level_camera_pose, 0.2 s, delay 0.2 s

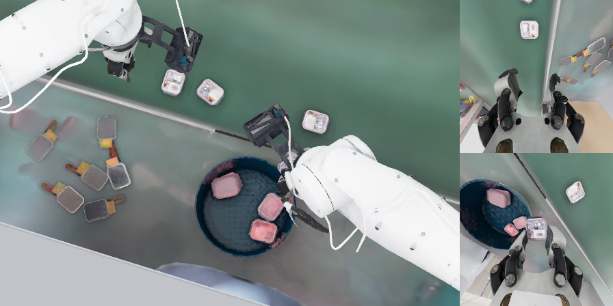R 112 1116 179, -13 98 18, 83 1 57, 37. L -172 1101 378, 0 100 0, -29 0 -96, 59. Camera 1225, 0 98 19, 100 0 0
R528779295487598518583501557037 L457775345500600500471500404059

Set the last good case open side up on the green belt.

R551786309488598518584500555025 L457775345499600500471500404060
